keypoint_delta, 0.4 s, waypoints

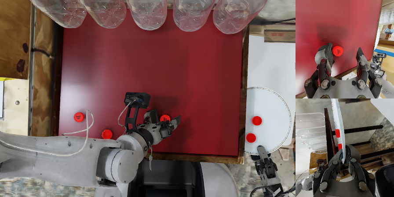R 284 1075 -133, -22 26 94, 5 97 -25, 6. L -2 980 -38, 51 75 41, 84 -55 -4, 61. Camera 1018, -6 100 2, 100 6 0

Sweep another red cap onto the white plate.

R500500500501506498500494501 L554500511503497498513497498
